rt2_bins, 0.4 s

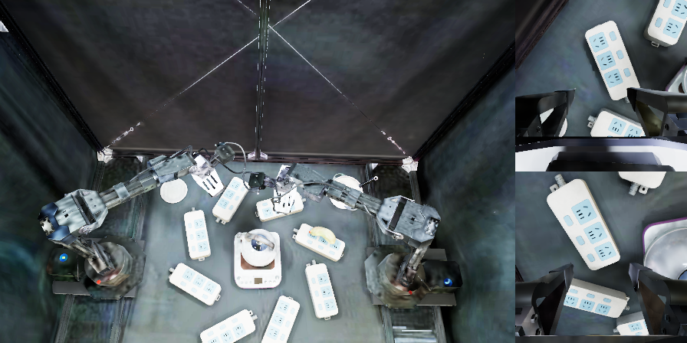R 207 -76 154, 4 9 -100, -99 15 -3, 60. L 252 146 166, 16 -23 -96, -77 -64 2, 60. Camera -225 13 1247, 44 -1 -90, 3 -100 2

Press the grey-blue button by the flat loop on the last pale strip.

1 128 128 128 128 128 128 0 128 128 128 128 128 128 0
